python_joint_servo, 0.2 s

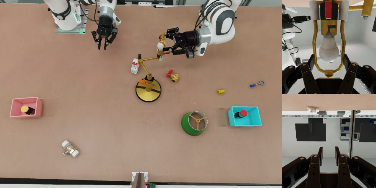R joints 45 7 34 -158 -98 93 -18, 328 -215 213, 99 -6 -12, 6 100 0, 29. L joints -3 -3 -26 -155 -130 105 -22, 368 98 309, 21 -98 3, 98 21 2, 70. Camera 889 6 1027, -34 -1 -94, -1 100 0
right.servo_j([0.782, 0.124, 0.585, -2.749, -1.703, 1.625, -0.318])
right.gripper.move(0.029)
left.servo_j([-0.055, -0.055, -0.456, -2.700, -2.267, 1.835, -0.379])
left.gripper.move(0.070)

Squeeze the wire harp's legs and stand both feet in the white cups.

left.servo_j([-0.055, -0.021, -0.458, -2.695, -2.273, 1.839, -0.354])
left.gripper.move(0.030)
